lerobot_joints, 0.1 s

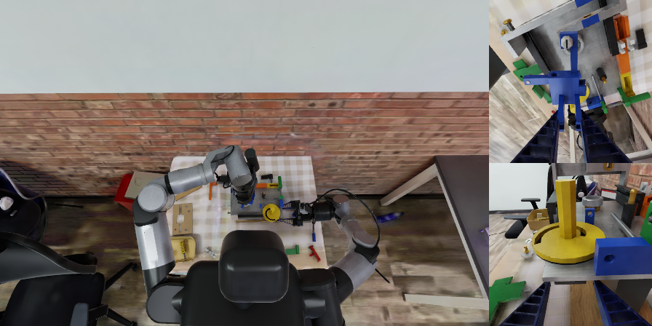R joints -39 -56 59 -52 -161 81 143, 333 -169 131, -1 98 -18, 100 1 -1, 51. L joints -111 42 -76 -86 114 82 -50, 354 -36 323, -4 -16 -99, 93 -36 2, 24. Camera 25 -4 1296, 45 0 -89, -1 -100 0
{"right_j1.pos": -39.2, "right_j2.pos": -56.1, "right_j3.pos": 58.5, "right_j4.pos": -52.2, "right_j5.pos": -161.1, "right_j6.pos": 81.5, "right_j7.pos": 143.0, "right_grip.pos": 50, "left_j1.pos": -111.5, "left_j2.pos": 42.3, "left_j3.pos": -75.5, "left_j4.pos": -86.0, "left_j5.pos": 113.9, "left_j6.pos": 81.7, "left_j7.pos": -50.5, "left_grip.pos": 23}

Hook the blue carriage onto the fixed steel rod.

{"right_j1.pos": -39.2, "right_j2.pos": -56.1, "right_j3.pos": 58.5, "right_j4.pos": -52.2, "right_j5.pos": -161.1, "right_j6.pos": 81.5, "right_j7.pos": 143.0, "right_grip.pos": 50, "left_j1.pos": -110.2, "left_j2.pos": 38.0, "left_j3.pos": -76.7, "left_j4.pos": -81.7, "left_j5.pos": 113.9, "left_j6.pos": 79.1, "left_j7.pos": -55.0, "left_grip.pos": 12}
